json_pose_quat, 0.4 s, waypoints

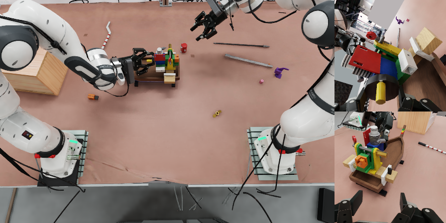R 528 -146 207, -28 75 -59, 94 34 -2, 67. L 417 74 160, 39 -90 -22, -50 -1 -86, 56. Camera -225 8 1027, 37 -1 -93, -2 -100 0
{"right": {"position": [0.528, -0.146, 0.207], "rotation": [0.374, -0.517, -0.727, -0.253], "gripper": 0.067}, "left": {"position": [0.417, 0.074, 0.160], "rotation": [0.023, 0.337, -0.703, 0.626], "gripper": 0.056}}

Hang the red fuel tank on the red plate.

{"right": {"position": [0.597, -0.184, 0.084], "rotation": [0.388, -0.541, -0.679, -0.310]}, "left": {"gripper": 0.016}}
